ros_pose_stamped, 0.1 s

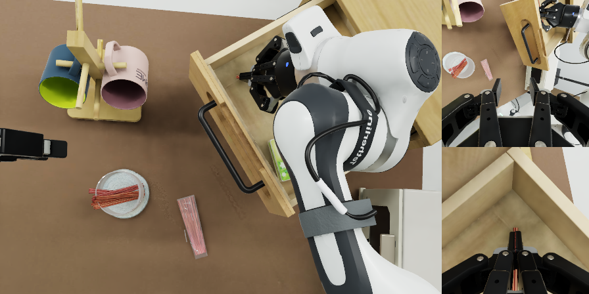R 759 -245 237, 12 48 -87, 99 -15 6, 3. L 595 32 423, 4 -72 -69, 4 -69 72, 45. Camera 553 -140 1010, 10 -8 -99, 5 -99 9
right_pose: {position: {x: 0.7591, y: -0.2451, z: 0.2370}, orientation: {x: -0.729, y: -0.634, z: -0.212, w: 0.147}}
right_gripper: {position: 0.0029}
left_pose: {position: {x: 0.5945, y: 0.0324, z: 0.4233}, orientation: {x: 0.920, y: 0.026, z: 0.011, w: 0.391}}
left_gripper: {position: 0.0448}

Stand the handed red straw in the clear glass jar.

right_pose: {position: {x: 0.7383, y: -0.2490, z: 0.2915}, orientation: {x: -0.760, y: -0.604, z: -0.186, w: 0.155}}
right_gripper: {position: 0.0003}
left_pose: {position: {x: 0.5942, y: 0.0323, z: 0.4232}, orientation: {x: 0.920, y: 0.025, z: 0.011, w: 0.391}}
left_gripper: {position: 0.0453}
